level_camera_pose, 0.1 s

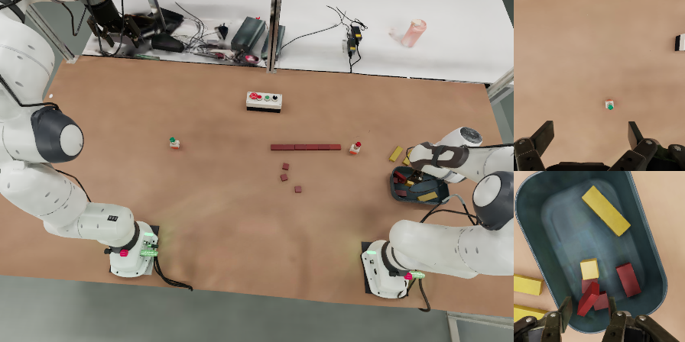R 699 1083 444, 0 100 0, -45 0 -89, 47. L -445 695 761, 8 100 -1, 99 -8 -11, 88. Camera 1178, 1 92 39, 100 -2 0
R675771361500600500455500411047 L389674440508600499599492489088

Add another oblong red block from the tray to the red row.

R674771361501600500453501412030
